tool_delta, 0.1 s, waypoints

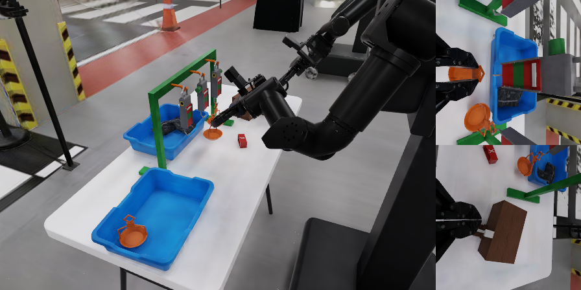R 263 559 1276, -57 80 18, 30 0 95, 0. L -10 583 1006, -68 67 29, 39 -1 92, 19. Camera 721, 0 57 83, 100 0 0

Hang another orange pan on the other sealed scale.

R499500500500500500500 L519503528500500500493
